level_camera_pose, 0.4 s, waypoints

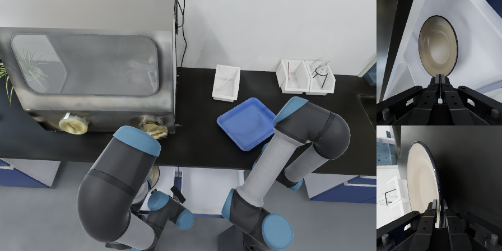R 589 1023 582, 66 50 57, -38 87 -33, 8. L -144 1093 279, -54 66 52, 48 75 -45, 1. Camera 1069, 2 85 53, 100 -2 0
R647756396566550557462587467008 L464773320446566552548575455001

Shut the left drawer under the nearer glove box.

R647752395566549557463587468000 L467772297444556562537583459000
